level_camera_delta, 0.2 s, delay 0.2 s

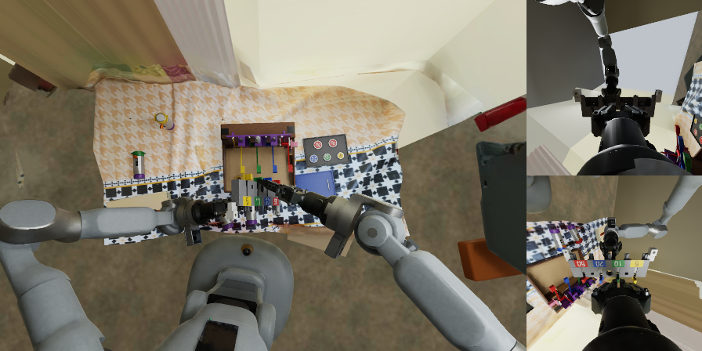R -4 726 62, -82 43 38, -47 -88 -1, 7. L -19 763 16, 87 -46 17, 47 88 1, 13. Camera 1082, 0 99 11, 100 0 0

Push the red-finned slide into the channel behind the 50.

R500500503500500500498 L500500500500500500487
